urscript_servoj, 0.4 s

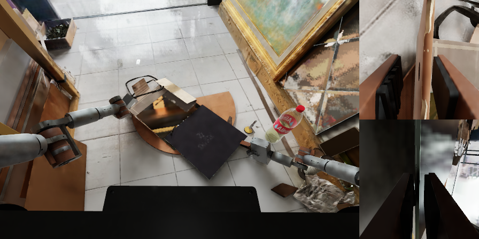R joints -79 55 38 -43 2 -37 -56, 556 -356 47, 59 66 -46, 31 34 89, 7. L joints -122 -87 137 -32 1 42 -111, 771 343 86, 44 13 -89, 74 -61 28, 22. Torso joints 22. Base. Camera 154 -2 962, 53 1 -85, 1 -100 -1
servoj([-1.3767, 0.9623, 0.6597, -0.7591, 0.0413, -0.6475, -0.9816]) # right
rq_move(229) # right
servoj([-2.1208, -1.5221, 2.3948, -0.5500, 0.0144, 0.7366, -1.9413]) # left
rq_move(176) # left
set_torso([0.022])
set_base([0.000, 0.000, 0.0000])

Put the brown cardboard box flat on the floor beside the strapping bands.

rq_move(255) # right
servoj([-2.0022, -1.5358, 2.4401, -0.7732, 0.1870, 0.8977, -2.1222]) # left
rq_move(150) # left
set_base([0.000, 0.000, 0.0001])
